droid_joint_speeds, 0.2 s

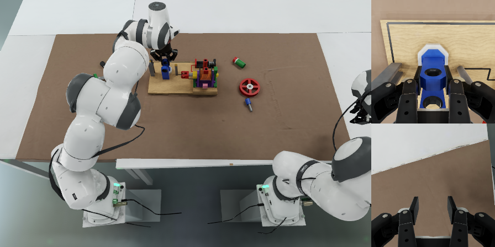R joints -24 -29 -23 -148 -13 121 70, 269 -708 141, 1 -1 -100, -96 29 -1, 47. L joints -65 33 42 -90 -23 116 -12, 620 129 86, 1 0 -100, -2 -100 0, 33. Camera -179 1 1049, 42 2 -91, 0 -100 -2

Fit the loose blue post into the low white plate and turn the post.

[0.00, 0.00, 0.00, 0.00, 0.00, 0.00, 0.00, 0.47, 0.00, 0.00, 0.00, 0.00, 0.00, 0.00, 0.00, 0.45]
